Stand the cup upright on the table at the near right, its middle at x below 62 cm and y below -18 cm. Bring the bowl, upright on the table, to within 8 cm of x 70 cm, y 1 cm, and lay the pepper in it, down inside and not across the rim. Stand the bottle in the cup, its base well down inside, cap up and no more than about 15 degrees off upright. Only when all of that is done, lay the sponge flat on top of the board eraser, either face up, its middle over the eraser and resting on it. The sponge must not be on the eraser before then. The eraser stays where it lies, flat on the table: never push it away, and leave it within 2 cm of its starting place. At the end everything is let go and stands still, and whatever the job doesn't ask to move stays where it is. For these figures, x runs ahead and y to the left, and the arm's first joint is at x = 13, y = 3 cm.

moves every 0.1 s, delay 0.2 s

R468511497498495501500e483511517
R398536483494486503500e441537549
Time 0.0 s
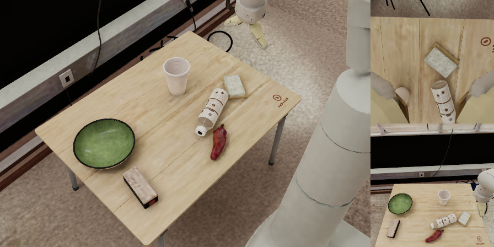C551 R553702509499599515574511434147e624603449

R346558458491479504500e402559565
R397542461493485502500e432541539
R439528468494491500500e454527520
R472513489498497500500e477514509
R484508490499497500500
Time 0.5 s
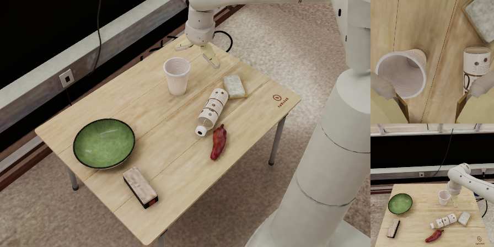C551 R508718498494600505586508450147e599618466

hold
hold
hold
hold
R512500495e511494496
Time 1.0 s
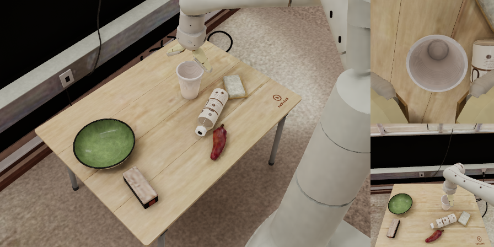C551 R504720495493600504587508452147e595620467

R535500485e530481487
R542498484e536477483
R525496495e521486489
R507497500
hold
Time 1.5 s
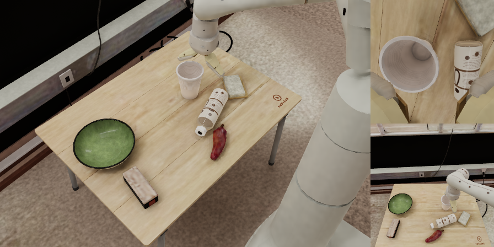C551 R515721490494600504588507452147e603616464

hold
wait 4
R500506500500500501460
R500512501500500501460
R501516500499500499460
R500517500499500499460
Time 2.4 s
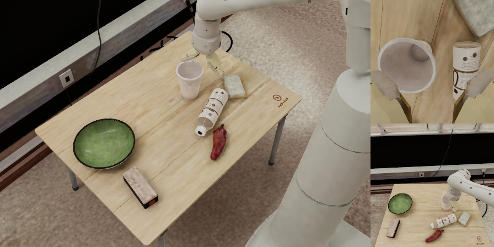C551 R516722490493600504587509452123e604615463

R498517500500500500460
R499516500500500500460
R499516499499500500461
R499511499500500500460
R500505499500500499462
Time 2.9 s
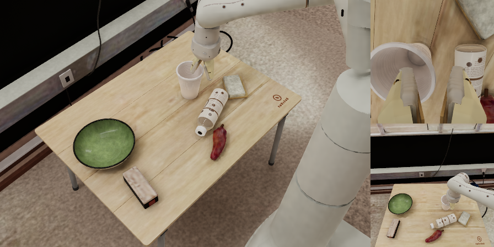C551 R515730491493600504587508452039e603618465

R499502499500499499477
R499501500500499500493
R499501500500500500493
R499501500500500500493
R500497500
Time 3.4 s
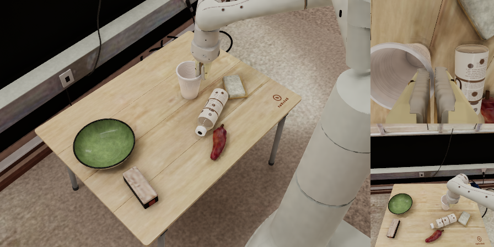C551 R515731490493600504587508452008e602619466

R500492500
R499478500
R498466501
R512457500500504501493
R526454497500507501493
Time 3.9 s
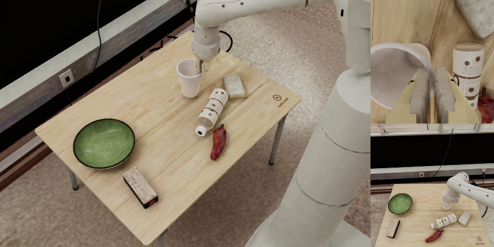C551 R516726490494600504588507452008e604617464

R537455497501508501493
R540458496502508500493
R543460496501508500493
R543461495501507501493
R546463496501508500493
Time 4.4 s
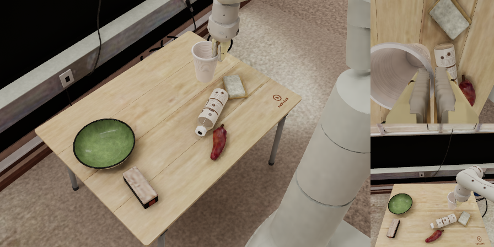C551 R533703487494600504580507441008e619603450

R546464495501508500493
R527478497501505500493
R509492500
hold
hold
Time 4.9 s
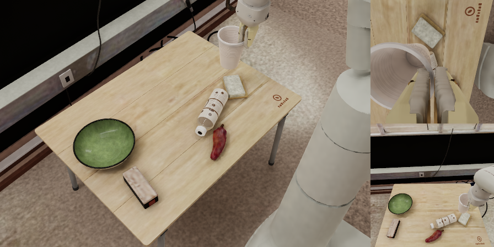C551 R549690486494600505574508433008e632595437

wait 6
R511511502501502500493e506501498
R538540504501509500493e519504493
R571570502500517499493e533508489
R592584492499520498493e540511485
R587576480498518499493e538510483
R560551480498512500493e526507487
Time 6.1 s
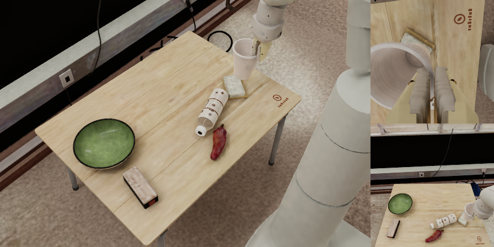C551 R567710486495600508563510423008e639597434

R527521490498505500493e512504494
R507505498
R502501500
hold
hold
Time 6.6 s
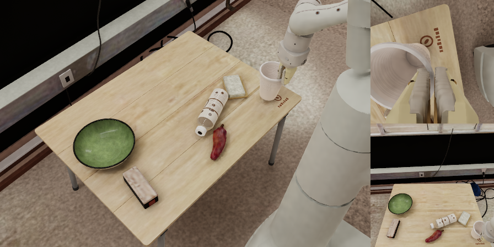C551 R587727480496600507552508415008e649599430

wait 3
R500506500
R500512500
R500512499
R500508499
R500504499500499500523
R500502499500500500523
R500501499500500500516
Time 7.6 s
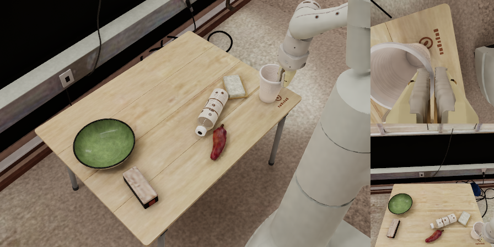C551 R587730481496600507551508415011e649601432

hold
hold
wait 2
R500495499
R500491499
R500478499
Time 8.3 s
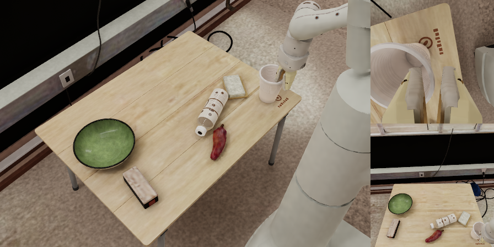C551 R587731480496600506551508415029e649601431

R500467499
R485461496500494496540
R470461491498489493540
R472475495499491496540
R489491500500497499539
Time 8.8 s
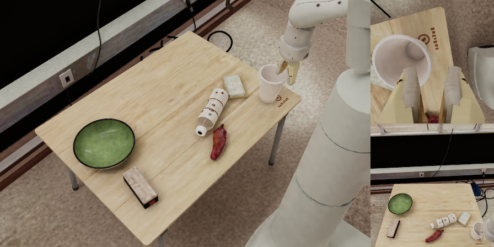C551 R585718478500600504556503417053e648596426

R499498501500500500526
R499498501500500500510
hold
hold
hold
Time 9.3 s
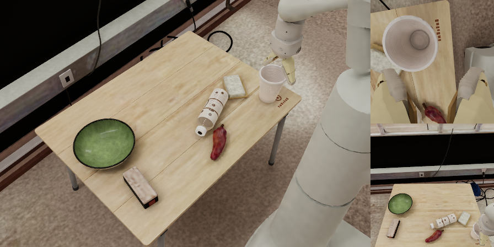C551 R580714477502600503560501420101e643595429

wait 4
R495502500e497501504
R482507499499496498500e488505518
R464514496498492495500e473512535
R447521492497488493500e457518550
R434525487497485492500e441522556
R427528481498484490500e427524555
R425529474499483489500e416526550
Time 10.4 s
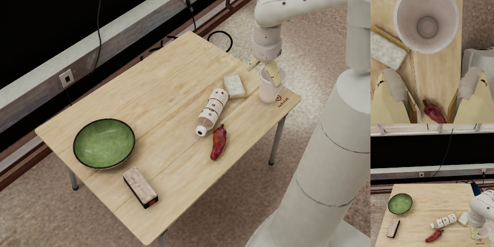C551 R565719475511599502569494428101e630599442

R427528469501483490500e412527540
R434526466502484491500e414526528
R445522467502486492500e422523517
R458518473502489494500e438518509
R474512482502493496500e461512504
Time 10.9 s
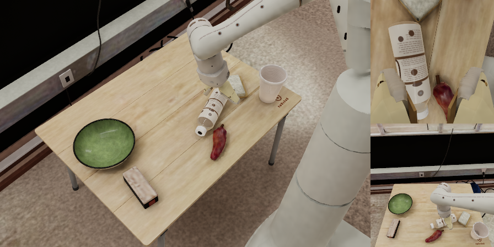C551 R531731463527596509583481448101e592611461

R490506492501497498500e483506502
R498502497
hold
hold
hold
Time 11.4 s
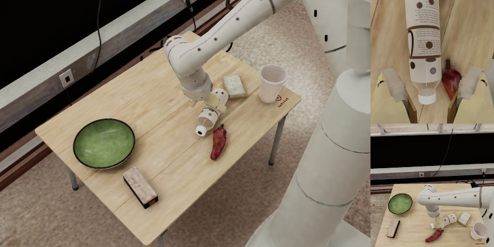C551 R521735457531594514586479455101e576615463

R500507499
R500513499
R501516499
R502516500e490502500
R502516499e489501500
R501515500
R500515500
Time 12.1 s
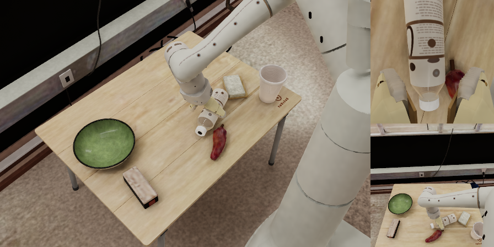C551 R521741457531594514586479454101e573618464

R501516499
R501516499499500500489
R502516499499500500489
R502510500500500500460
R501504499500500499460e495499499
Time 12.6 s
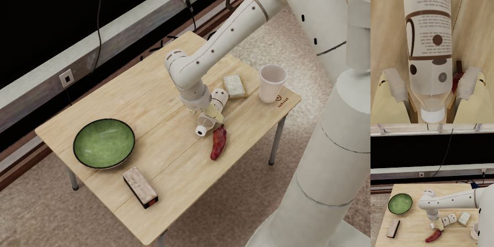C551 R521748457530594514586479454094e570621466

R501501499500500499460e496497498
R500500500500500500460
R500500500500500500460
R501500500500500500460
R501496500
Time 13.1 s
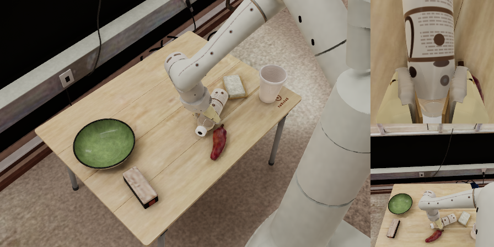C551 R521750457531594514586478454065e569621466

R500491500
R500476500
R499464500
R498452501495504501490
R498445501489508502490
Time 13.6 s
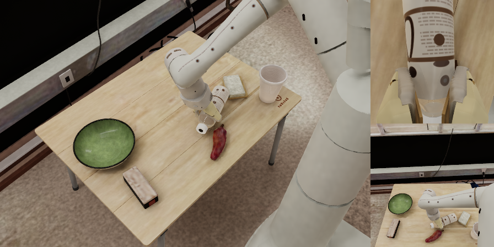C551 R522744456532594513586477455065e571618464

R498443503488510502490
R499443503488510501490e522476486
R498444501488509501490e516476485
R498443504489509501490
R498444502489510502490
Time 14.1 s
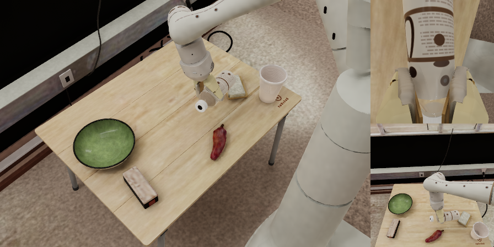C551 R522716455532594488579467449065e583607459

R499444503488510502490
R499467503493505501490e504488492
R499492503e498490494
hold
hold
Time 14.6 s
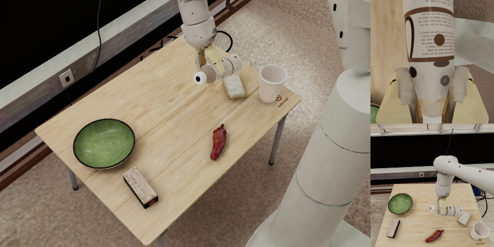C551 R522694455527591468573459445065e589601455

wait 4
R502500501499501501490e503501501
R508501503495503502490e512504503
R516502507489506505490e524510507
R522503511485510509490e536516510
R529502516482513512490e548521510
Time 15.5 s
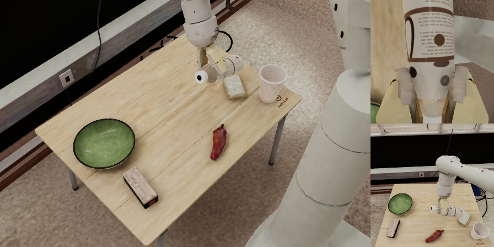C551 R524694456523589460573457447065e595603456

R534500521480515516490e558525508
R538497526480518520490e567528504
R543492530482520524490e574530497
R548488534484522526490e578531489
R552485537487523528490e577532481
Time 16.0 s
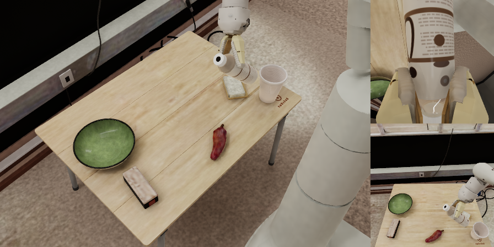C551 R538692464487573433573461443065e619612458

R556484538491524528490e575531474
R560483536494524526490e569529469
R559483532497522524490e560527467
R553485526499519520490e549523469
R543489519500514515490e535518475
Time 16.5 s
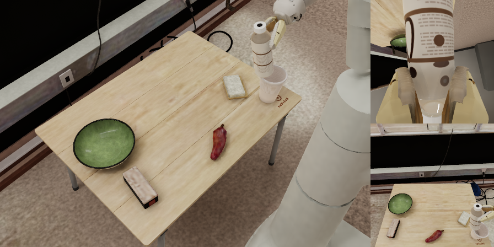C551 R563682482432540439561484422065e654626448

R527494511500509509490e521511484
R511498504500504503490e509505493
R503499501
hold
hold
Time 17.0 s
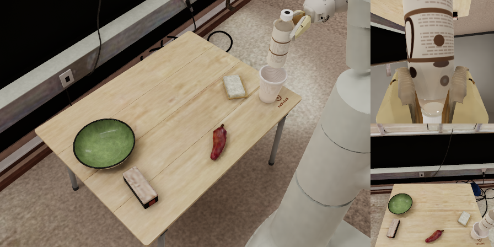C551 R578678488416526452548494413065e668633439

hold
R501506501
R501513501
R501515501
R501516501
R500516501
R500516501
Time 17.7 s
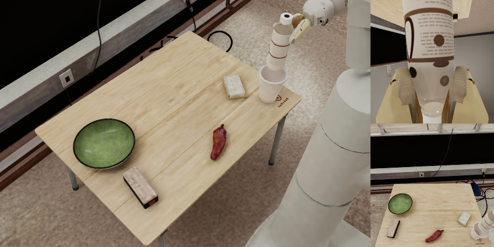C551 R578682489416525452548494412064e668635440

R500512501
R500513501
R499514501e497502506
R500516501e497502506
R499516499
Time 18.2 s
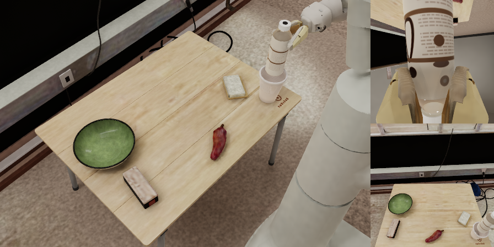C551 R578690490416525453548495412064e669639442

R499516499
R500516499
R500515499
R499515500
R499516500
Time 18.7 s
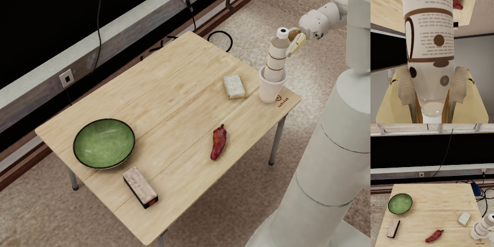C551 R578696489416525452548494412064e668641443

R499516500
R500516500
R500516500e497504506
R500516500e496503506
R499515499
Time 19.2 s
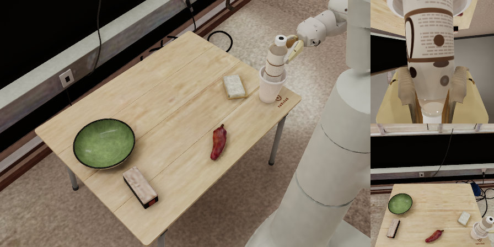C551 R578704489416525452548495412064e668645445

R499514499
R500515500
R500516500
R500516500
R500516500
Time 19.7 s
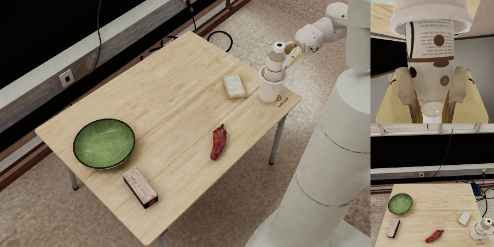C551 R578711489416525452548494412064e667648447

R499516501
R499515500
R500511500
R500507500
R500504500500500500527e496498504
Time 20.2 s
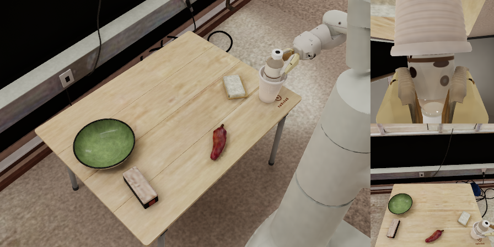C551 R578718489416525452548494412064e667652449

R500502500500500500527e496497503
R500501500500499499521
hold
hold
hold
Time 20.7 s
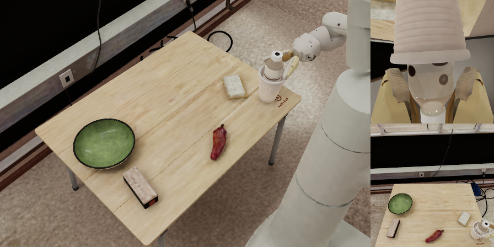C551 R578719489416525452548494413089e666652450

hold
R502496501
R503492502
R509480505
R514470508
R516466510
R516466509
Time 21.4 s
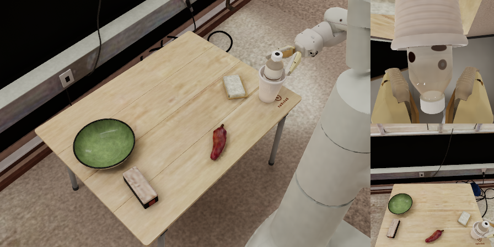C551 R580713490416525451549494413089e666648449

R497463500505497497460
R478460492510492494460
R464458486512489494471
R460461485511489493490
R459464484511489493500e470454499
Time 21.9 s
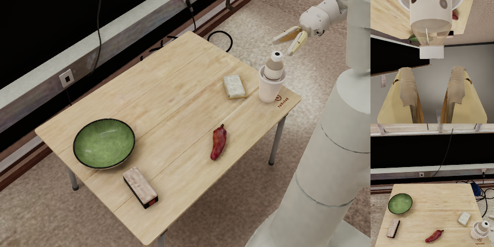C551 R577693490423536448556500417049e661633446

R458465484512489493500e468456498
R475480490507493495500
R491493496502497499500
hold
hold
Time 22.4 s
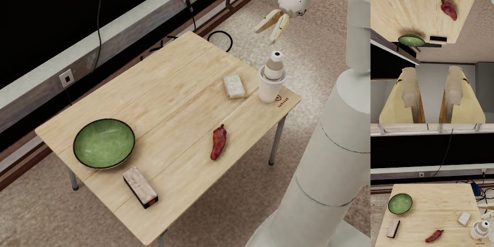C551 R563680484434550444567505426047e650617446

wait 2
R496505499501499499500e498501502
R483517499504497498500e490503509
R463531498508493496500e477505519
R446543495513488494500e464507528
R431551491517483495500e452508533
R421556486520480496500e441510535
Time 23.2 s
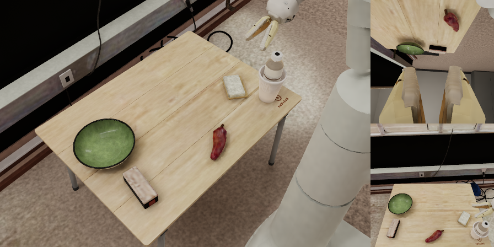C551 R553691485441559446572509431047e644618451

R412558480523477498500e433511534
R406554473525473501500e426511531
R402549465525471504500e422512525
R400542456525470508500e420511518
R404534447523470510500e423510511
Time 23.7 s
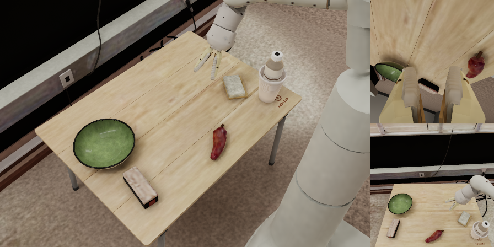C551 R506722477463585462593530478047e610623466

R412525441519471512500e427510505
R422518439516473512500e435509500
R437513444513478511500e446508497
R454507452508483509500e460506496
R474504470504489505500e476503497
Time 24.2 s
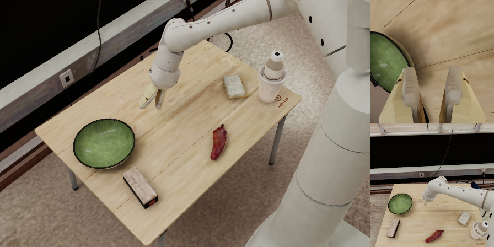C551 R467734453461588475583546532047e579628470

R490501487501496502500e490502499
R498501497
hold
hold
hold
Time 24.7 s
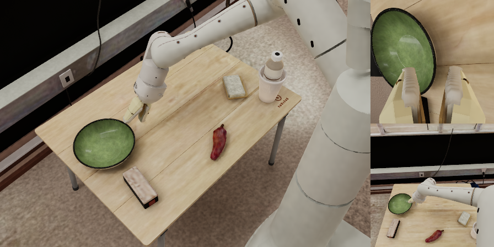C551 R457736443458587475575549545047e568629469

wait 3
R498505498
R496511497
R495514496
R495514496
R494514497
R494514497
R495514498
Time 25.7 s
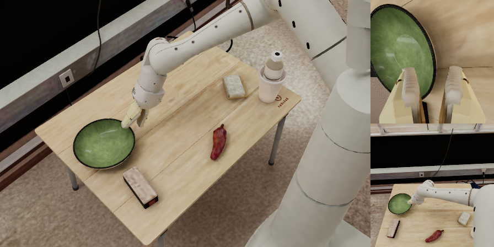C551 R455741441458587474575549545047e566632469

R496511498
R496510498500500500487
R495510498500500500487
R496509499500500500494
R498504500500500500465
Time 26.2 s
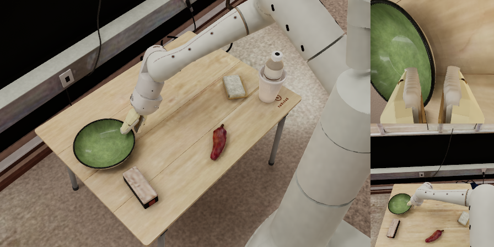C551 R453747439458587474574550545035e562636470

R499501501501500500466
R499500502501500500481
R499500501500500500493
R500500501500500500493
R500500501500500500493
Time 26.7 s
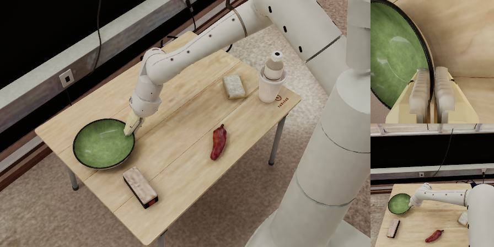C551 R452748439457587475574550545008e561636470

R500495501
R500491501
R499477501
R498465500
R495472499
R495487500
R497495500
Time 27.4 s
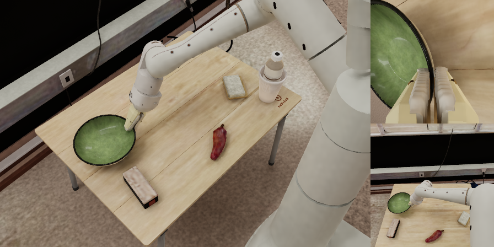C551 R453741440459587475575548545008e562633469

R497495499
R497495499
R497495499
R497495500
R498497500
R499498500
hold
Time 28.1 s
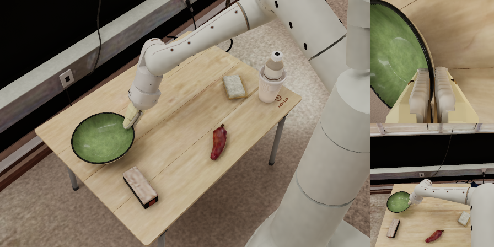C551 R452740439458587474575549545008e563632469

hold
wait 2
R507500507500502500493e507498501
R526502524501507500493e527494504
R553504545501515499493e554488505
R578506558501521499493e576483502
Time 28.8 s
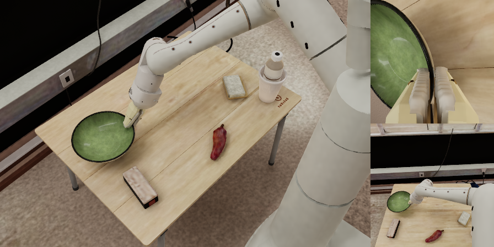C551 R454739441457587476575550543008e568631469

R593506558501523500493e587480496
R600506550501523500493e589480488
R594505537500521500493e580482482
R578503524499516500493e563486481
R549502513500510499493e539491486
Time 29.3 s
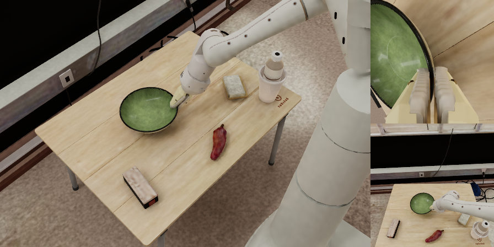C551 R495742466451587493586549512008e602623468

R520501505500504499493e516497494
R503500499
hold
hold
hold
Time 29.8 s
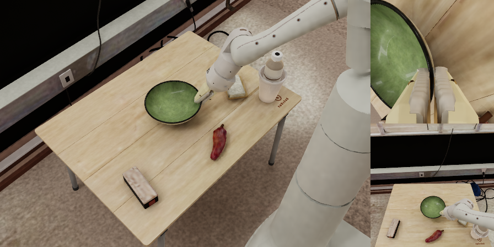C551 R512743471451587499587549502008e618620463

R501507500
R501513500
R501516499
R500513499
R501509499
R501505499500500500527
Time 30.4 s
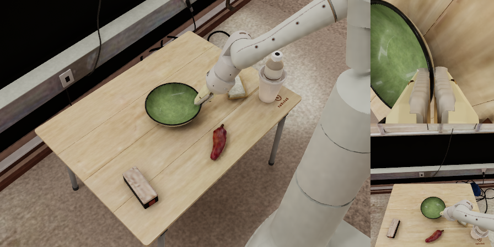C551 R512746471451587499587549502008e617621464

R500503499500500500527
R502504499500500499519
R503504499
R503504498
R503504498
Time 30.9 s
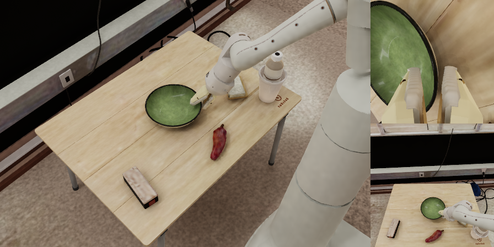C551 R512747471450587499587550502034e616622465

R503503499
R504499500
R506494500
R512482501
R516472501
